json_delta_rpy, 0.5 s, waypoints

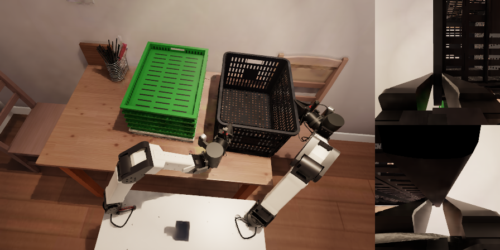R 476 -466 253, 86 52 -1, 1 0 100, 14. L 315 -166 253, 92 -40 -1, -1 0 -100, 14. Camera -177 -16 1004, 54 3 -84, 8 -100 2

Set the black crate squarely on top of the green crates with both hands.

{"right": {"position": {"x": 1.6, "y": 17.3, "z": 188.1}, "rotation": {"roll": 1.4, "pitch": -2.4, "yaw": 0.0}, "grip": 0.00}, "left": {"position": {"x": 3.7, "y": 16.3, "z": 187.5}, "rotation": {"roll": 1.4, "pitch": -2.4, "yaw": -0.1}, "grip": 0.00}}
